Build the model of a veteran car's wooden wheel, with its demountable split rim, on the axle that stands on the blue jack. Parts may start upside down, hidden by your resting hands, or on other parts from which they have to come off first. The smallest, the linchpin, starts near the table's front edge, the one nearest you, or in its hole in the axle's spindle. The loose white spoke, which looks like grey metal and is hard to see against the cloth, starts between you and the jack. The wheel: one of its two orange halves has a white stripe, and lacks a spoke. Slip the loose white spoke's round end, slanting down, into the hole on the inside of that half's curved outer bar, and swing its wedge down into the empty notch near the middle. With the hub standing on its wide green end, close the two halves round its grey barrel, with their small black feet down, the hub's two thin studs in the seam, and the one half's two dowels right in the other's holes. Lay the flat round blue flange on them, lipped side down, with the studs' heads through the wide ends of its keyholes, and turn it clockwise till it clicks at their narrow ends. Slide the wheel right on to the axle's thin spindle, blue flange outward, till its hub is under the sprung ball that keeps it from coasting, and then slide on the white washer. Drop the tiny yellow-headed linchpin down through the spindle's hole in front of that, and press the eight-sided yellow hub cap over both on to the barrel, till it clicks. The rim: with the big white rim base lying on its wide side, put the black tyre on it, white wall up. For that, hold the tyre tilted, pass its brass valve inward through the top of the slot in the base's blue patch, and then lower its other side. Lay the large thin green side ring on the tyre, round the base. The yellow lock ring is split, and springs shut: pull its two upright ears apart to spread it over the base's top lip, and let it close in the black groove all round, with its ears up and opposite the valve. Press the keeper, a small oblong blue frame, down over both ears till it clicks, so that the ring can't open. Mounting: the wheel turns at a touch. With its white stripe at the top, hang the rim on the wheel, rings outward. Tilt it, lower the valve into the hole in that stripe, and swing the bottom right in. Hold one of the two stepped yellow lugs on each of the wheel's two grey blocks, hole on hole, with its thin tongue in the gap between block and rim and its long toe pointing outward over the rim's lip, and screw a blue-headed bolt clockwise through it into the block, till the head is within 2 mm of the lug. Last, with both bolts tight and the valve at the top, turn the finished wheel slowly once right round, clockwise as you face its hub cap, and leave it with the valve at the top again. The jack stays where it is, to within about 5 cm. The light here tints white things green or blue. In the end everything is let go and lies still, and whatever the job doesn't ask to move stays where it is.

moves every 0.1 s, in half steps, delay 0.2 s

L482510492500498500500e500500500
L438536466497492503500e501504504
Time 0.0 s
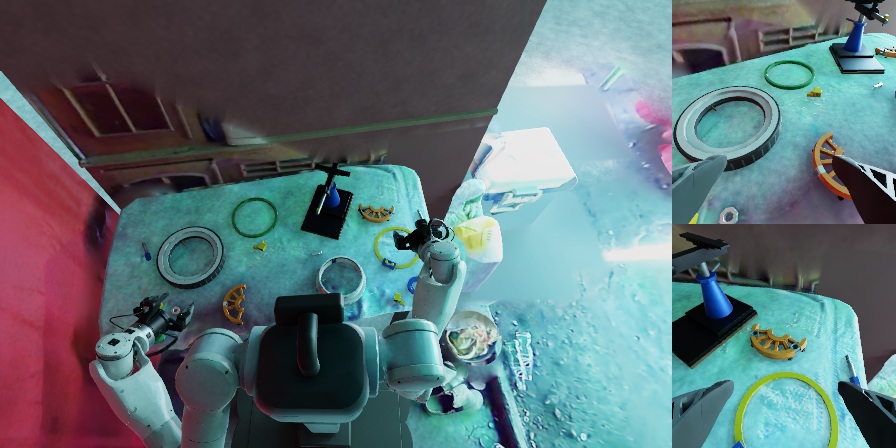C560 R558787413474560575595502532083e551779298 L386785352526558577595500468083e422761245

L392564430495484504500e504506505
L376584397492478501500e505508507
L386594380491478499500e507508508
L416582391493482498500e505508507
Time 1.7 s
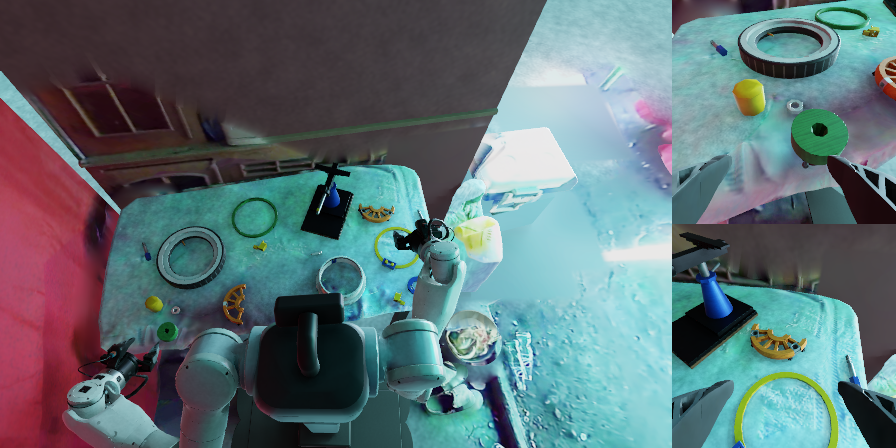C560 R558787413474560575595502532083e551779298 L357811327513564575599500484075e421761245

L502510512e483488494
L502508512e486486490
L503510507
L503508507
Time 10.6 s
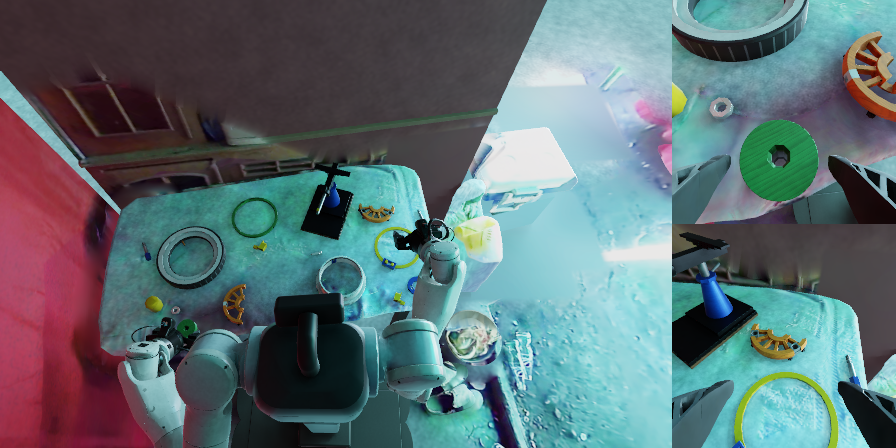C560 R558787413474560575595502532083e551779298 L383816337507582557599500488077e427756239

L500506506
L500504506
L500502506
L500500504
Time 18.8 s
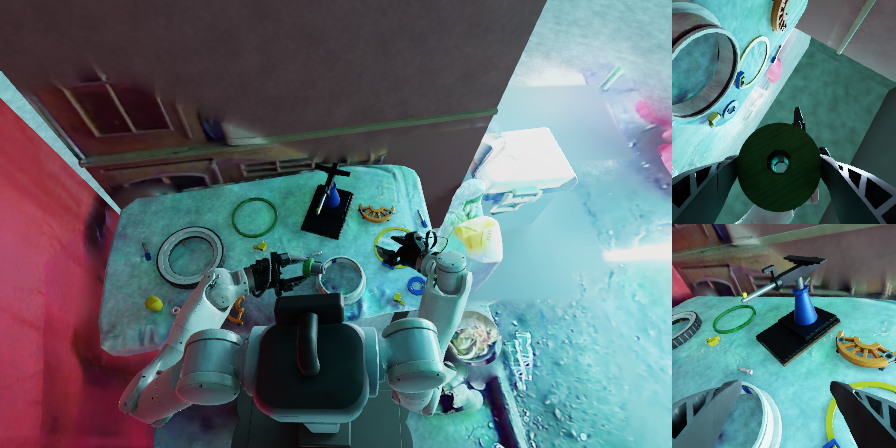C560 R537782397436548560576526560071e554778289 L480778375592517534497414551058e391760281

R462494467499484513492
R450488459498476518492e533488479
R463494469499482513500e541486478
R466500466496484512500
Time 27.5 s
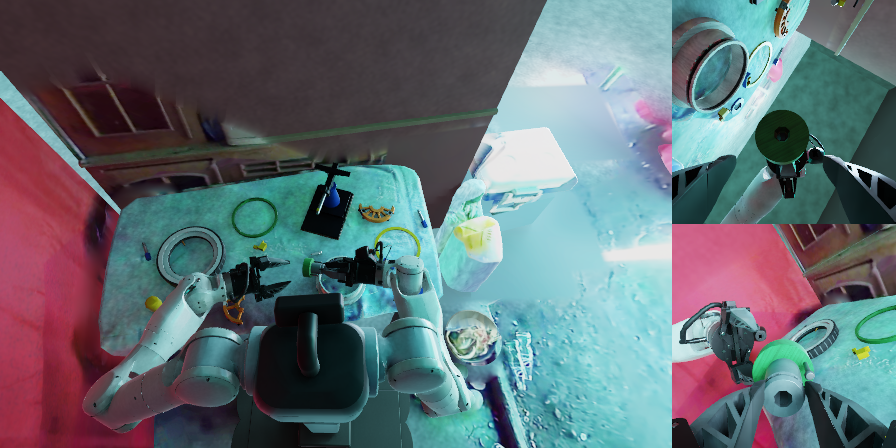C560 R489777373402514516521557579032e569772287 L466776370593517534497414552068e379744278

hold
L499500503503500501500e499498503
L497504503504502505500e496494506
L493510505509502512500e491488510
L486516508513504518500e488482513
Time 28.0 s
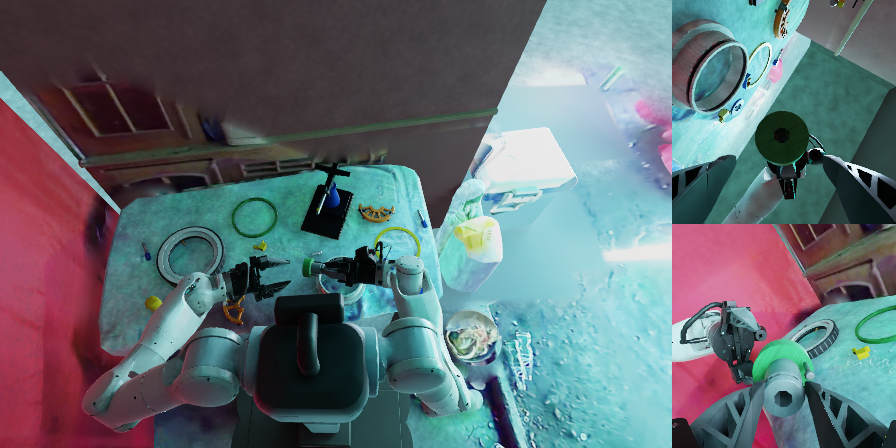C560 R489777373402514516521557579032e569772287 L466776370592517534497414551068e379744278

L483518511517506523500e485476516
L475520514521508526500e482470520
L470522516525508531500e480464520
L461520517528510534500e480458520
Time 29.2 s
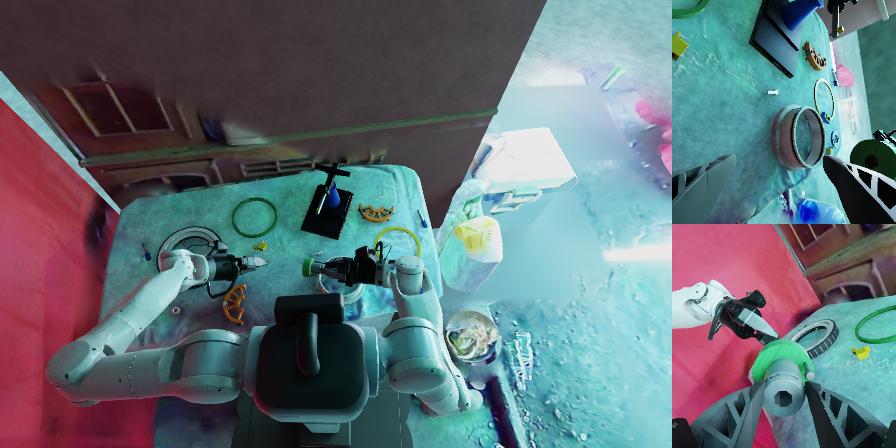C560 R489777373402514516521557579032e569772287 L440787379572561533567426491068e369719289

L413494503521526543500e499438498
L414490498516526543500e501438497
L412490495512526543500e504442494
L413486490509524540500e505446492
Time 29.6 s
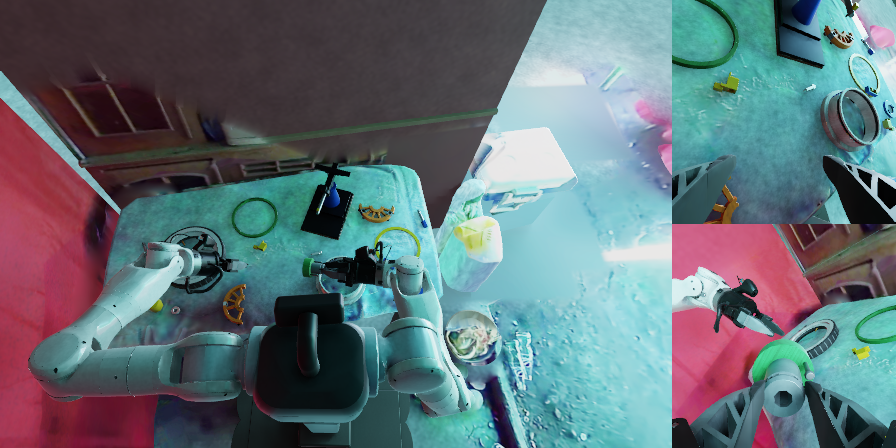C560 R489777373402514516521557579032e569772287 L425786380558575533581452468068e368707290

L413484490508520538500e508450488
L419482488505518535500e508454488
L428482485501516530500e508462488
L435484486501512525500e508468488
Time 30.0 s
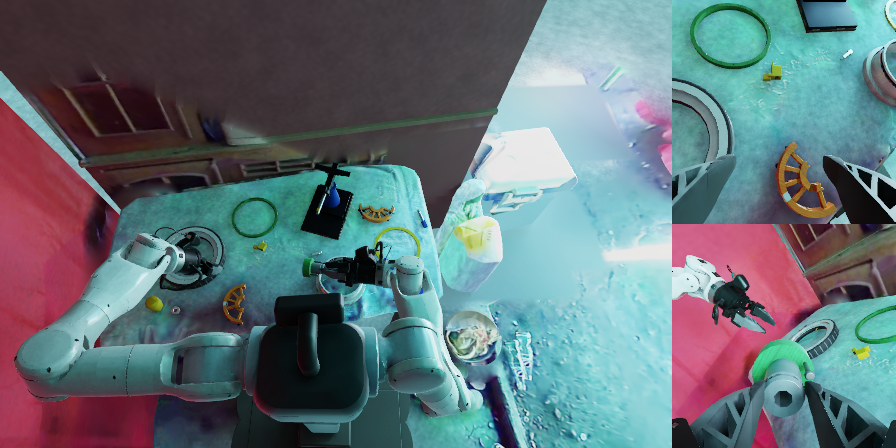C560 R489777373402514516521557579032e569772287 L404783379536588530584483449068e370695288

L446486488500508522500e507474491
L462488491499506515500e506480493
L478492491499504509500e503488497
L490498495e501496497
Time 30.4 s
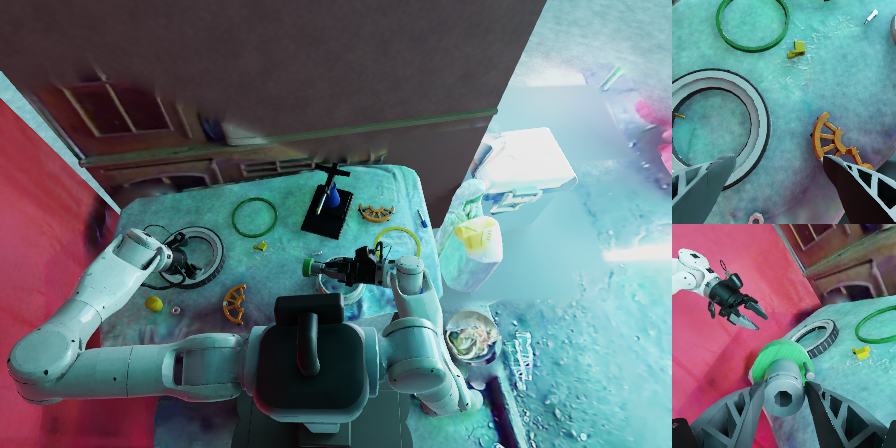C560 R489777373402514516521557579032e569772287 L392780376522593528581498442068e371689286

hold
hold
hold
hold
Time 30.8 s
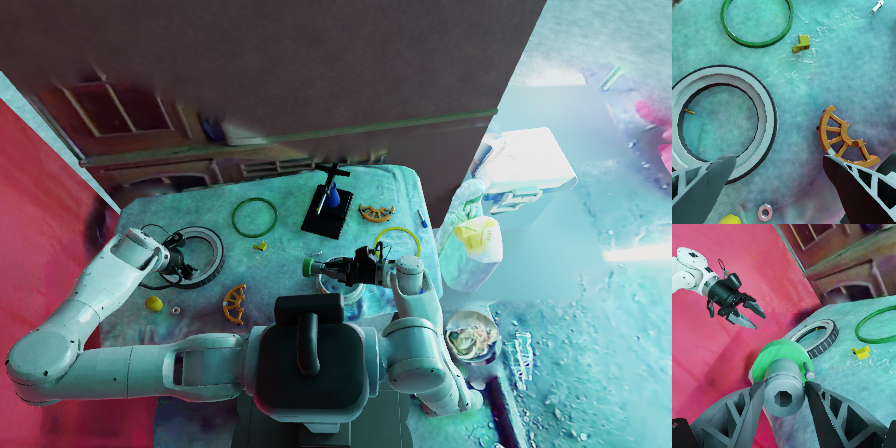C560 R489777373402514516521557579032e569772288 L390779376520594528581500441068e372688285

R496486501500498483490
R493472503501494468490
R481460505504490464490
R474466510504492464490
R466470513504492464490
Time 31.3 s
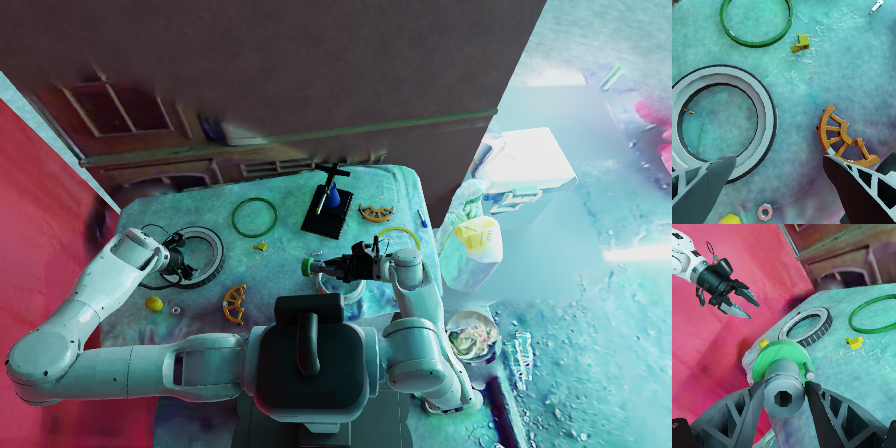C560 R489775374404526514527555579032e571772291 L390779376520594528580500441068e372688285

R465484509502488461490e604386645
R460494513503488458490e563380656
R456498519505490457490
R453504522504490460490
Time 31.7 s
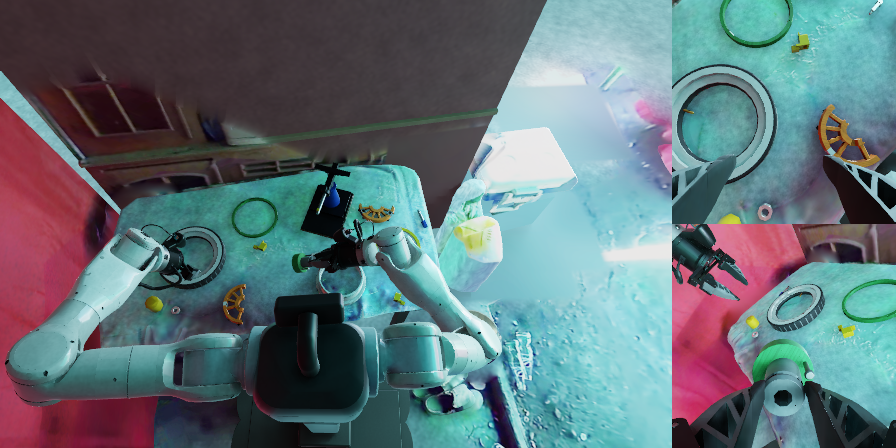C560 R481770376415552509536546581032e587756317 L390779376520594528580500441068e372688285

R453510522502490461490e460396633
R454518526504490460490
R453524528504492460490
R453538524502492461490
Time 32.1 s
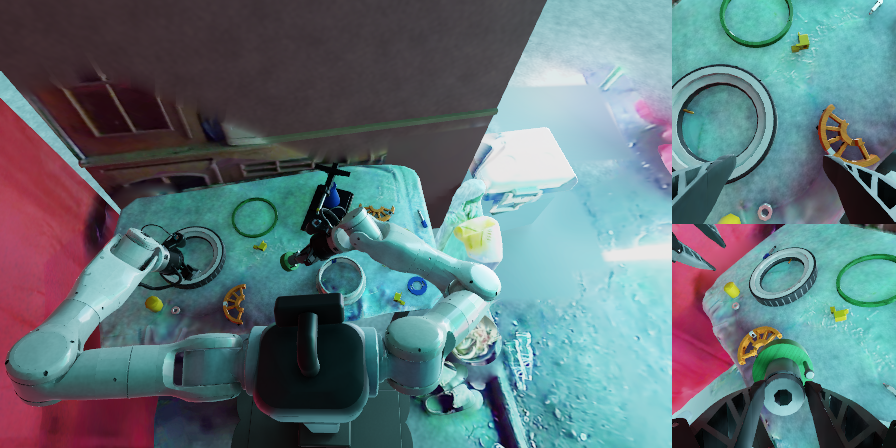C560 R471772380433574504543535583032e584736345 L390779376520594528580500441068e372688285

R457544527504492460490
R462554525503492463490e396420559
R469558525504492464490e392428543
R484542519502496476490
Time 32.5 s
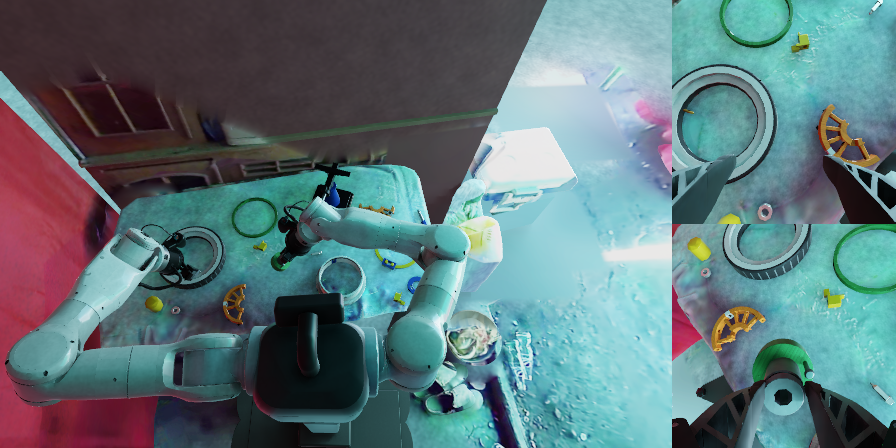C560 R461780384455589501545522586032e565721362 L390779376520594528580500441068e372688285

R487544516500498478490
R486560514500496472490e408468511
R484558508501494474490e406466506
R493558515504496477490
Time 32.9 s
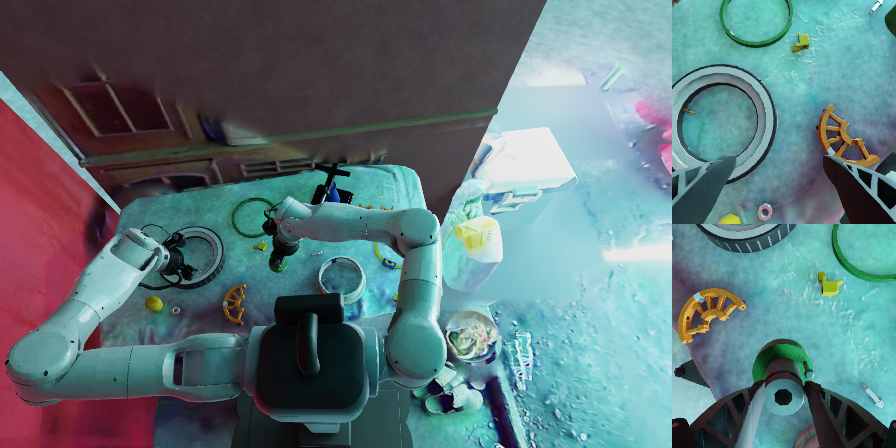C560 R456791387473596500545513588032e547712367 L390779376520594528580500441068e372688285

R496566512502498476490
R497568503500496477490e410492487
R500544506503498484490
R504534511503500490490
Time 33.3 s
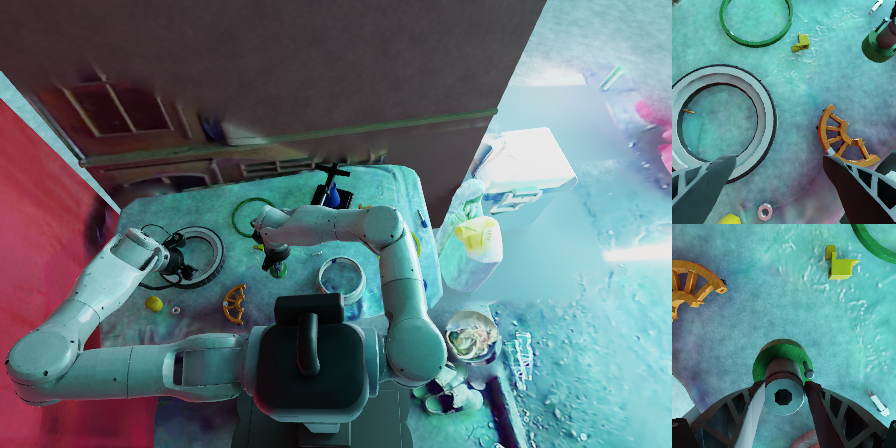C560 R454804387489599499544505590032e529709367 L390779376520594528580500441068e372688285

R502534506500500494490
R502536499499498492490e462498489
R502528499500498494490e459488488
R505518507
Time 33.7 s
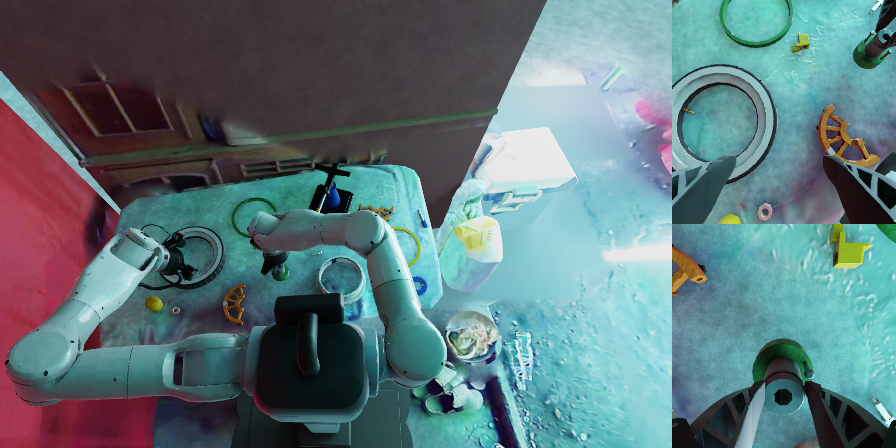C560 R453812388496600500543502590032e520711366 L390779376520594528580500441068e372688285

R505514509501500497490
R501510502
R502510499e478490493
R502512499e478486491
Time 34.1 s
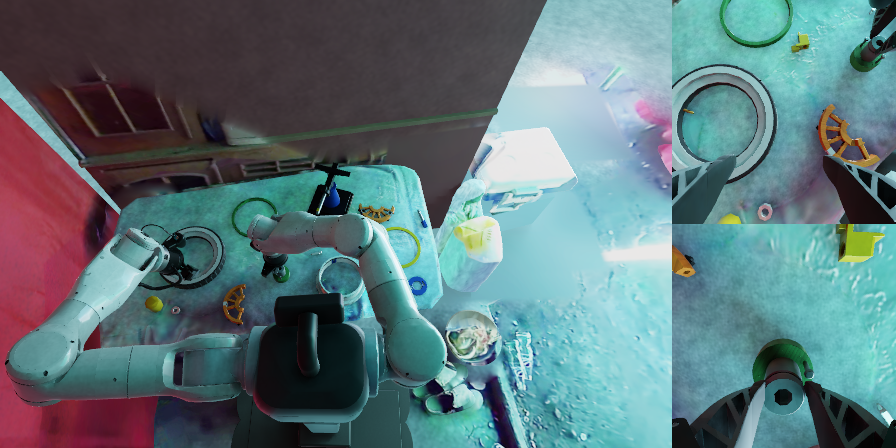C560 R454815389499600500542500591032e516710364 L390779376520594528580500441068e372688285

R505510507
R502510506
R500510500
R502508499
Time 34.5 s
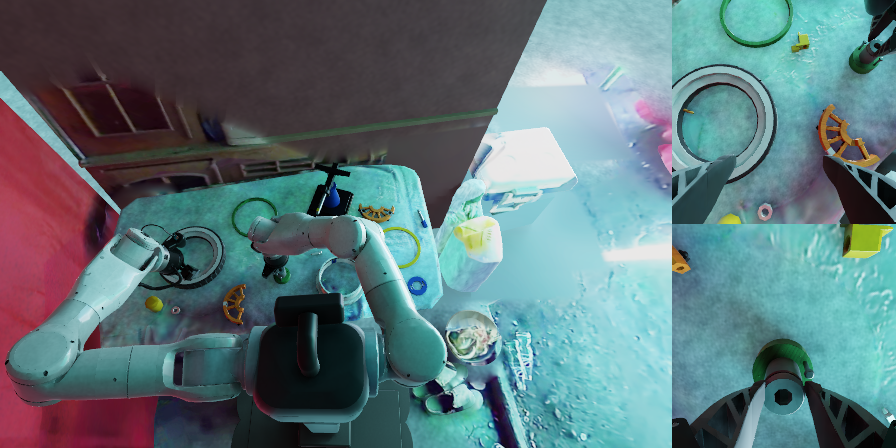C560 R454817389499600500542500591032e513709363 L390779376520594528580500441068e372688285

R501506497e490498497
R501506497e490498497
R502506499
R502506499
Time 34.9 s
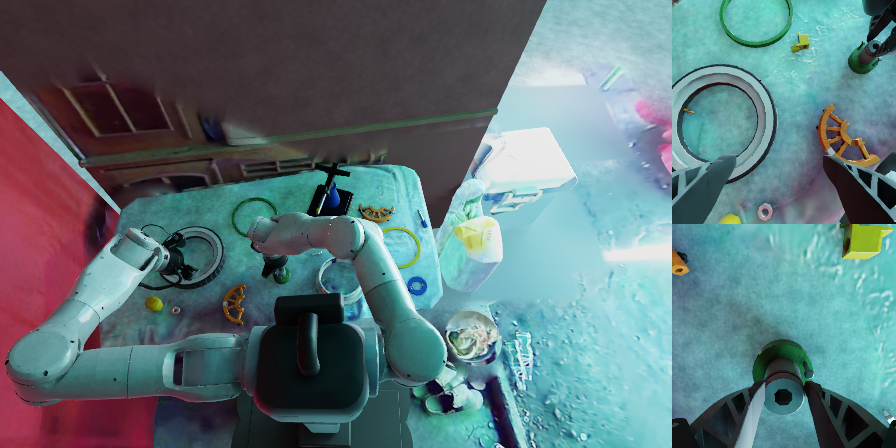C560 R454817389499600500542501591032e512709363 L390779376520594528580500441068e372688285

R502506499
R501506497
R501506497
R502506499501500497514
R502506499501500497510
R501504497500500500506
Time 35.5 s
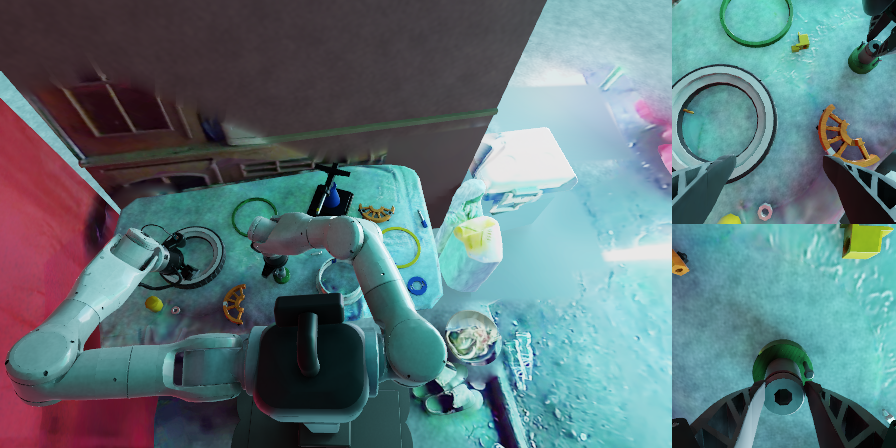C560 R454817389499600500542501591032e512708362 L390779376520594528580500441068e372688285

hold
hold
hold
R500484500
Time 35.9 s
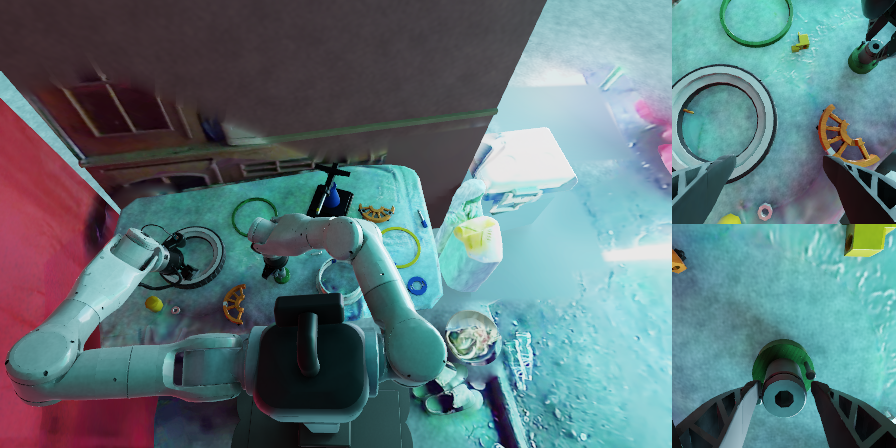C560 R454818389499600500542500591042e511708362 L390779376520594528580500441068e372688285

R500470500
R501442502
R500422500
R499448503
R498482501
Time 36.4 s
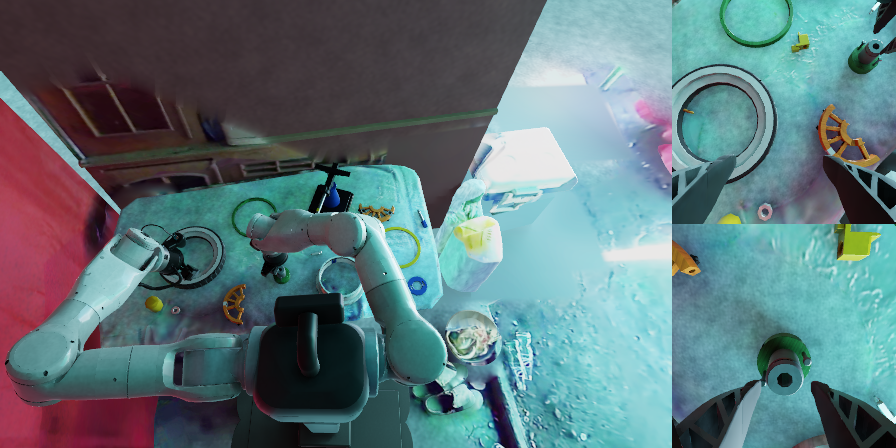C560 R454810388500600500543500590042e513704363 L390779376520594528580500441068e372688285

hold
hold
hold
R525502516503508503500
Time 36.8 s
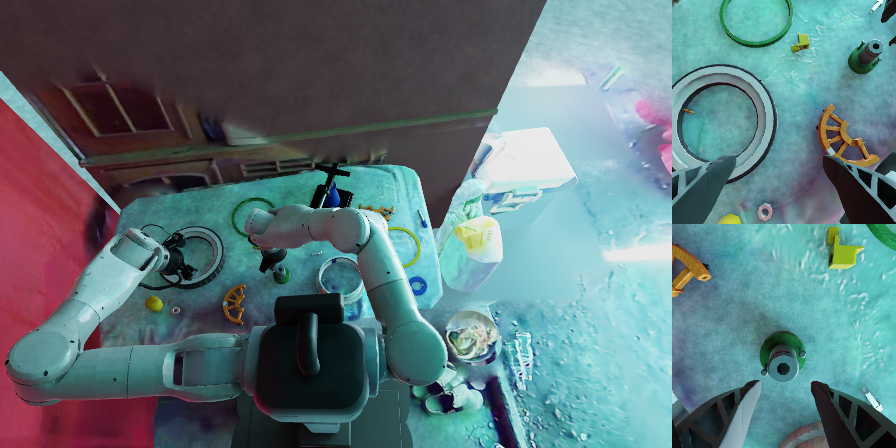C560 R454806389499600500542500591042e515699363 L390779376520594528580500441068e372688285

R551504532508516505500
R566506539511518507500
R539504519506510504500
R541504519506510504500e524478502
R549504528509514507500e537476503
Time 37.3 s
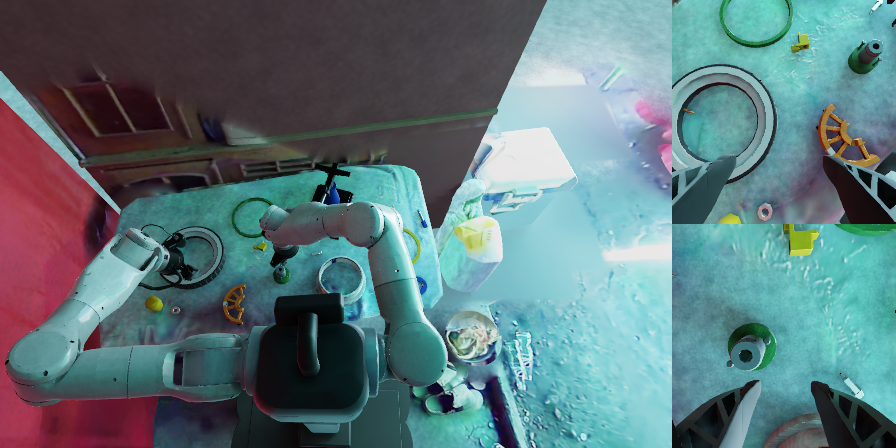C560 R463807395496600506551497586042e523696365 L390779376520594528580500441068e372688285

R571504540510518505500
R540504521506512504500
R539504519506510504500
R549504528507514508500
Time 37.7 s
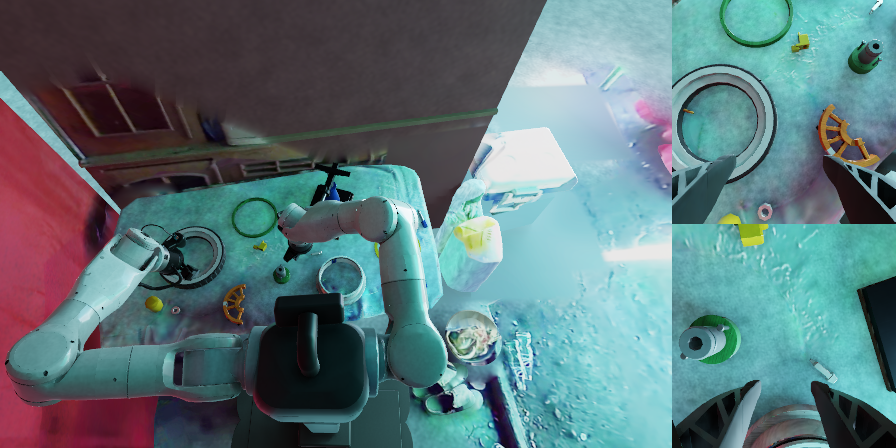C560 R472807400492599512559495580042e530693366 L390779376520594528580500441068e372688285

R566506539509518507500
R540504521506512504500
R540504521506510504500
R550504530509514507500
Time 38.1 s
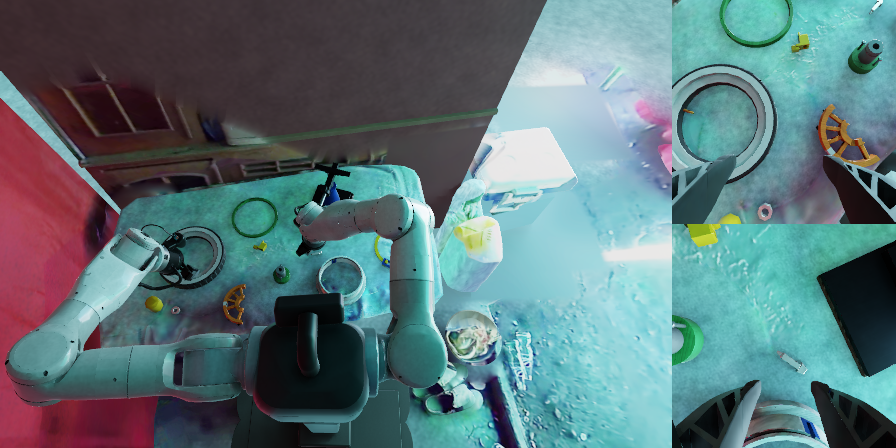C560 R482808406489598519568494573042e539692366 L390779376520594528580500441068e372688285

R568506538511518507500e563512497
R539504519506510504500e542514499
R534506517504512505500
R545504530509516507500
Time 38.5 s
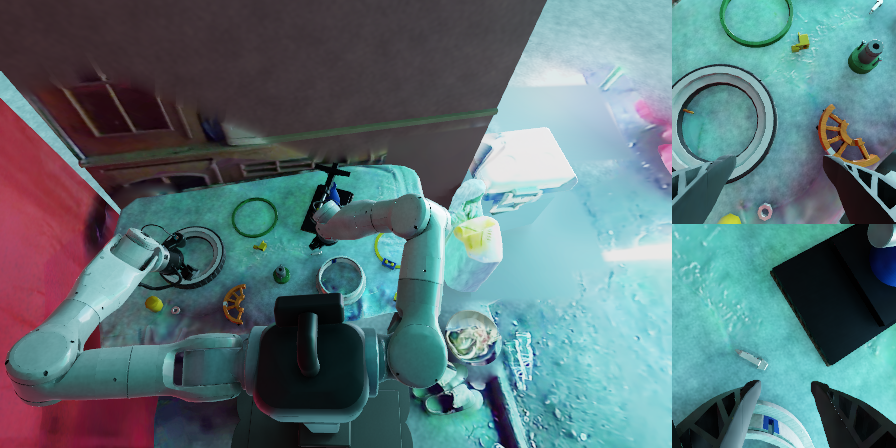C560 R493809413487596526575492565042e549693366 L390779376520594528580500441068e372688285

R565508537511518507500
R541508519506510504500
R541508517504510505500e536516493
R551506528507514508500e548520490
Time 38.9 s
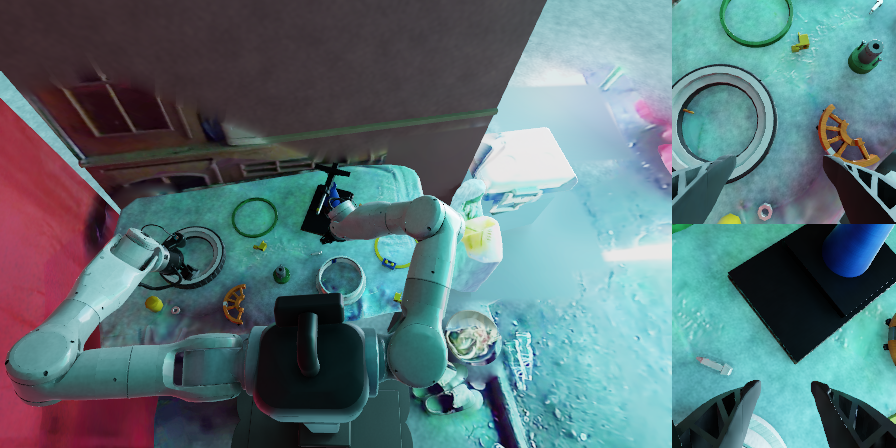C560 R502809419486593533582492557042e556695365 L390779376520594528580500441068e372688285

R563508536509520507500
R536504523506512504500
R539504524506510504500
R553506533511516507500
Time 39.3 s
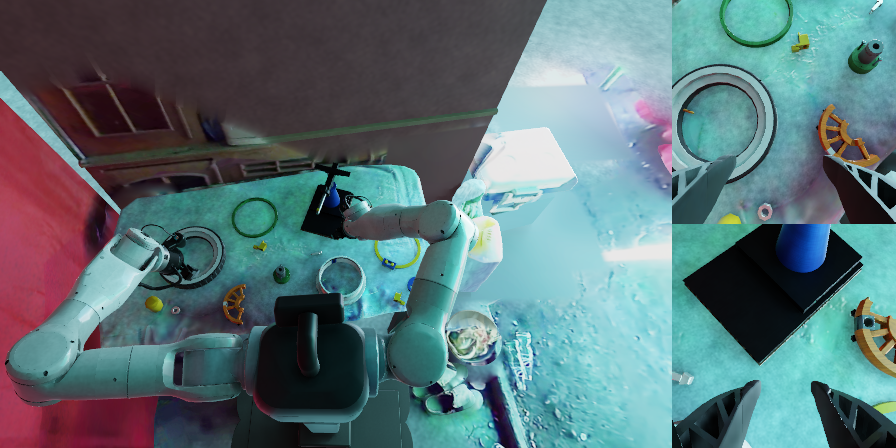C560 R512810424485591539588493548042e564697363 L390779376520594528580500441068e372688285

R567508537511520507500
R541508519506510504500e530518489
R541506523506510504500e530522489
R551506532507516508500
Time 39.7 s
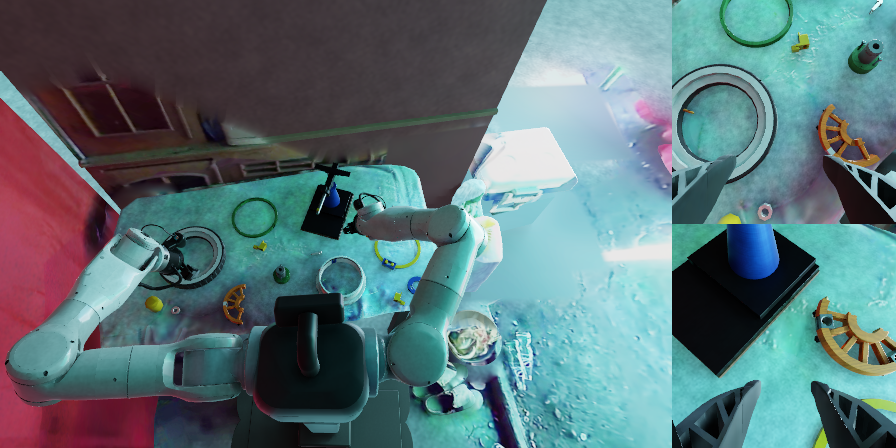C560 R522811430486587546592494538042e570699361 L390779376520594528580500441068e372688285

R561506537509518507500
R538504522506510504500
R530504518506508504500
R531504520506510504500
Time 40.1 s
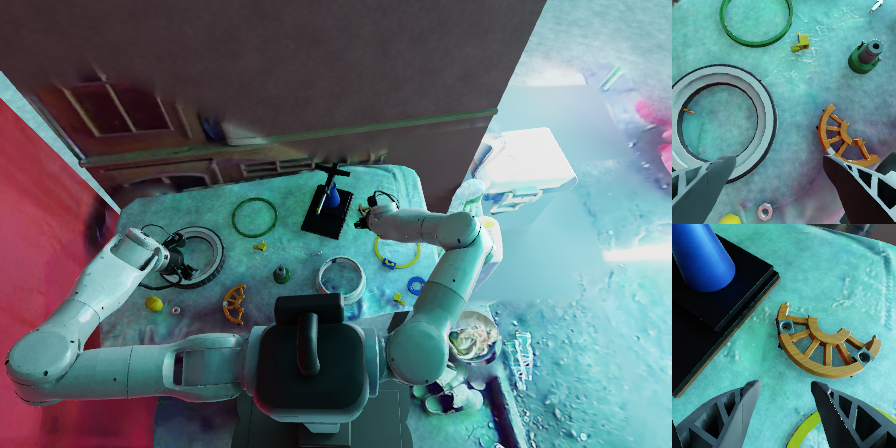C560 R531812436487584552596497529042e575703359 L390779376520594528580500441068e372688285

R532504518505510502500
R523502515503506503500
R519502512503506503500e514514492
R517502511503506503500e514514492
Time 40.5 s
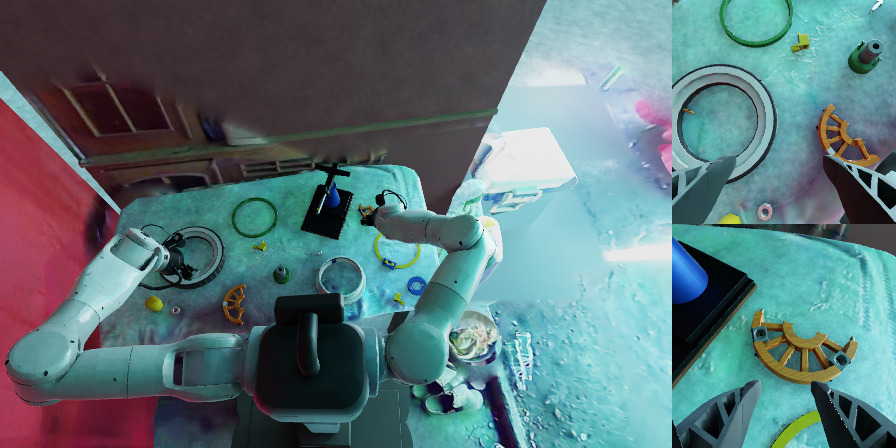C560 R537813439489582556597498523042e577704358 L390779376520594528580500441068e372688285

R513504506
R511500507503502501500
R509500507
R509502507503502501500
